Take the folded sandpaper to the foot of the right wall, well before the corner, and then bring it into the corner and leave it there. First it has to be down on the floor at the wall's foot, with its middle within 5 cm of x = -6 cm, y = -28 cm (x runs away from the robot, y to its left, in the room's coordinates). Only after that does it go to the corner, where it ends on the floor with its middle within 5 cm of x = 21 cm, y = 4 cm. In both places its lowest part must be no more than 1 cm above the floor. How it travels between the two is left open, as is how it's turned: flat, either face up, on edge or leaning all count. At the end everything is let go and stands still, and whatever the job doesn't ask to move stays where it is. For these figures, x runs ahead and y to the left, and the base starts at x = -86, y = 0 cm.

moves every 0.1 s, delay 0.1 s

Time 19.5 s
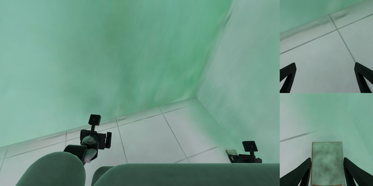C546 R615677314501570571600499499048e583598211 L451657333508574567599500489090e449604219

R519507486500508500490
R517505488500507500490e488506499
R510503492500504500490e488506500
R508505497
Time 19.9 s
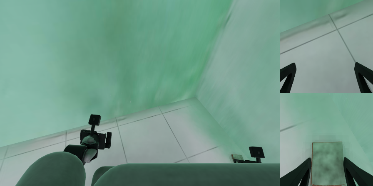C546 R620679310507570571600499490048e580599210 L451657333508574567599500489090e449604219

R507508499
R508508501
R506504505
R505505504
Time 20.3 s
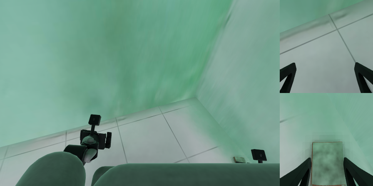C546 R624682308509571570599499488048e578601211 L451657333508574567599500489090e449604219

R505504502e496505506
R504503502e494506505
R502503502
R504502501
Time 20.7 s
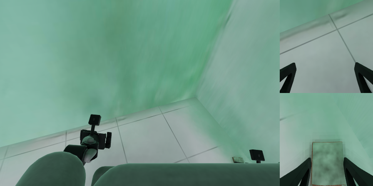C546 R623685308508571570599500489048e577602213 L451657333508574567599500489090e449604219

R504501500
R504501499
R503501499
R503501499
R503501499
R502501499
R502502499
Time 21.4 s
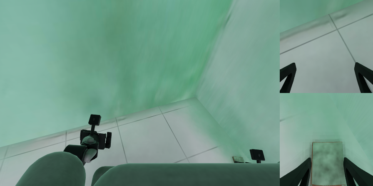C546 R624685309508571570599500489048e577602214 L451657333508574567599500489090e449604219

R494491507
R486481515500501500490
R481482528501503500490
R482492531501505500490
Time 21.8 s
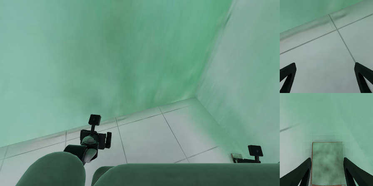C546 R621680313509571570599499488048e576603214 L451657333508574567599500489090e449604219

R481497535501505501490
R490495524501503500490
R493493526502503499490
R489497529501505499490
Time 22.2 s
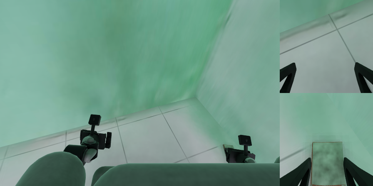C546 R615679323513571569598500482048e574606221 L451657333508574567599500489090e449604220

R482497537501505500490
R490496525501503500490
R493496524501504500490
R490498527500505500490
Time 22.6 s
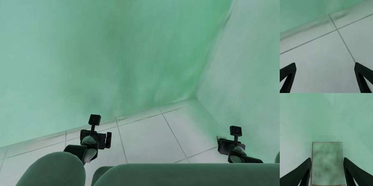C546 R610678334517570569597500477048e572608229 L451657333508574567599500489090e449604220

R483497536500505500490
R489495526501503500490
R492495524501503500490
R491499523500504500490e485504523
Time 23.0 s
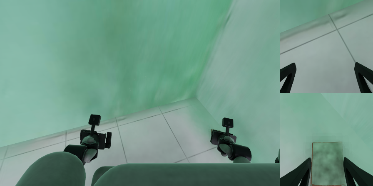C546 R606678344520570568596500472048e569610238 L451657333508574567599500489090e449604220

R489498526501504500490e482504526
R487495525502503501490
R493497516
R496498512500502500490
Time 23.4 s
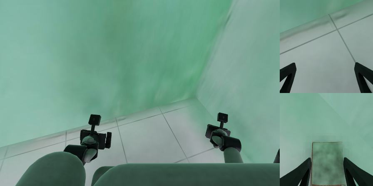C546 R602678352523570567594500467048e564611246 L451657333508574567599500489090e449604219

R496499511
R494498511501502500490e488501512
R495498510e486502511
R495499509
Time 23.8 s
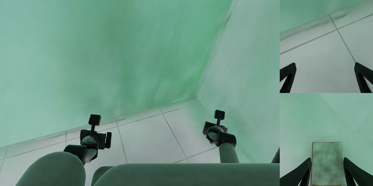C546 R600678356525571566594499466048e562610250 L451657333508574567599500489090e449604219

R499498508500502500490
R499497509
R498497508
R500498504e493501505
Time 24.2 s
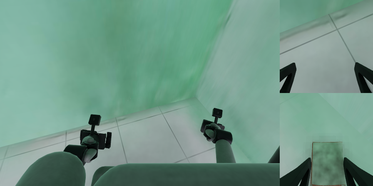C546 R599677359525571566593500464048e559610254 L451657333508574567599500489090e449604219

Re493501502
hold
hold
hold
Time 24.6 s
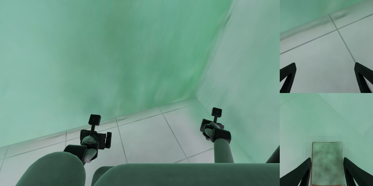C546 R598677359526571566593499464048e558610255 L451657333508574567599500489090e449604220

hold
B506498504
B510496508
B514494512
B516492513
B517492514
B517492513
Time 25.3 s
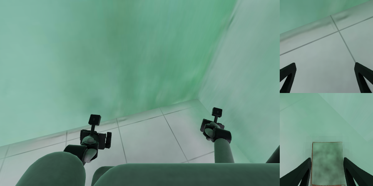C546 R599677359526571566593499464048e558610255 L451657333508574567599500489090e449604219

B517492513
B517492514
B517492514
B517492514
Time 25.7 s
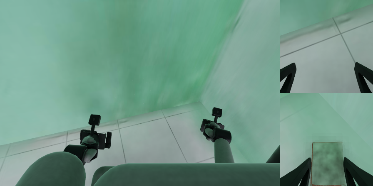C546 R599677359526571566593499464048e558610255 L451657333508574567599500489090e449604219

B517492513
B518492513
B518492513
B518492513
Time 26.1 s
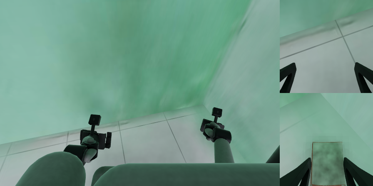C546 R599677359526571566593499464048e558610255 L451657333508574567599500489090e449604219

B517492514
B517492514
B517492514
B517492513
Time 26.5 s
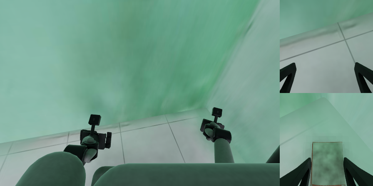C546 R599677359526571566593500464048e558610255 L451657333508574567599500489090e449604219

B517491513
B517491513
B517491513
B517492514
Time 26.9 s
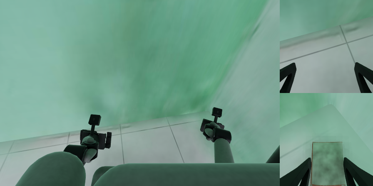C546 R599677359526571566593500464048e558610254 L451657333508574567599500489090e449604219

B513494509
B509497505
B505499502
hold
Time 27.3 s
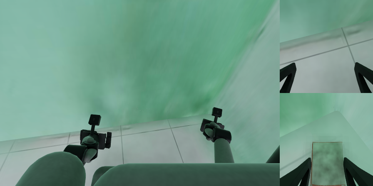C546 R599677359526571566593500464048e558610255 L451657333508574567599500489090e449604219

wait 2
R504504508
R508507516
R511507521
R511504520
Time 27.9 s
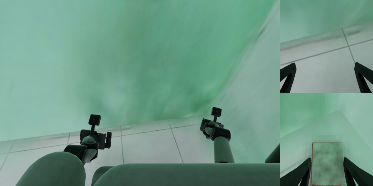C546 R599680361525572565593500464048e559609258 L451657333508574567599500489090e449604219

R509503516
R508503512
R506502508
R505503506
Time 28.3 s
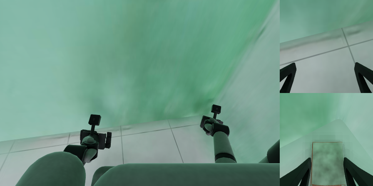C546 R602682368525571566593500464048e561606267 L451657333508574567599500489090e449604219

R505505504
R505506504
R505505505
R504504504
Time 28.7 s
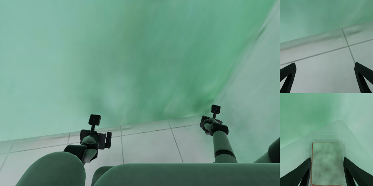C546 R603684369525571565593500464048e562605270 L451657333508574567599500489090e449604219

R504503502
R504502501
R503502500e496501502
R503502499e496501501
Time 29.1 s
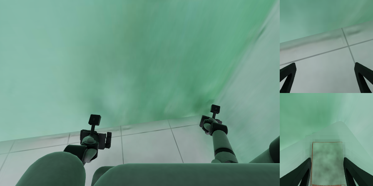C546 R603685370525571566593500464048e562604272 L451657333508574567599500489090e449604219

hold
hold
hold
hold
R500501500501500500518
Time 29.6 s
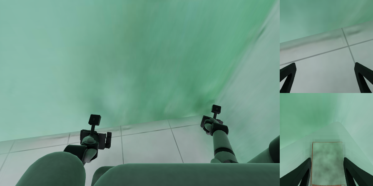C546 R604685370526571566593500464048e562604272 L451657333508574567599500489090e449604219

R499501500501500500518
R499501500500500500513
hold
hold
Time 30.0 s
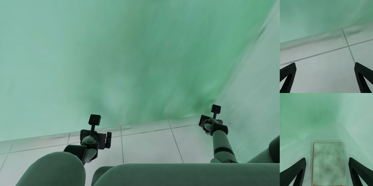C546 R604684370526570566593500464064e561604271 L451657333508574567599500489090e449604219

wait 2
R499494497
R498486494
R496476487500500500508
R491472480500500501508
R490470474499500501515
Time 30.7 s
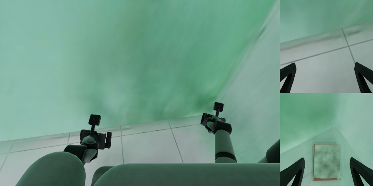C546 R604675368526569567593499464069e559607264 L451657333508574567599500489090e449604219

R489471472499500501512
R492475476499500501513
R494480480499501500508
R497491489499501500505
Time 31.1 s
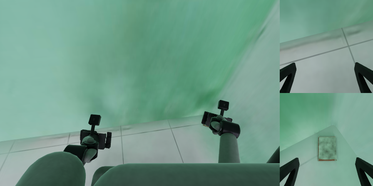C546 R601663360526570567593501464085e556611252 L451657333508574567599500489090e449604219

R497500495
R499503498
R500503498
R500503498
R500502498
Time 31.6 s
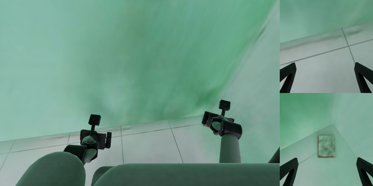C546 R600660358526570567593500463088e555611250 L451657333508574567599500489090e449604219

R500502498
R500502499
hold
hold
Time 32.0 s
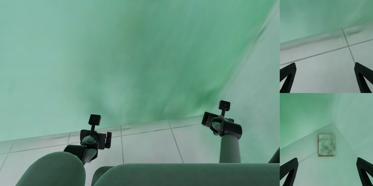C546 R600661357526570566593500463088e555611250 L451657333508574567599500489090e449604219

hold
hold
hold
hold
